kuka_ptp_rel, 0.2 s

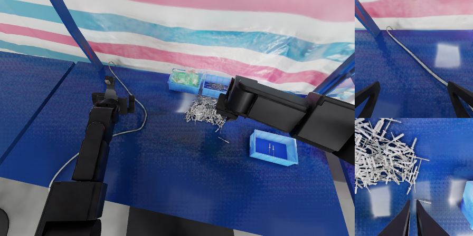R joints -45 28 71 -94 -72 -80 70, 516 -164 74, -1 1 -100, -36 -93 -1, 9. L joints 7 -7 -1 86 0 -1 -34, 616 252 77, 85 5 -52, -1 -99 -13, 99. Torso joints 40. Base. Camera 221 23 584, 50 -1 -86, -1 -100 1

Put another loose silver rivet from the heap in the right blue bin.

R: PTP_REL {A1 -1.76, A2 -4.72, A3 0.43, A4 5.14, A5 0.00, A6 -0.45, A7 0.01}
R: GRIP(8.2)
SET_base({forward 0.0, left 0.0, turn_left -0.07})
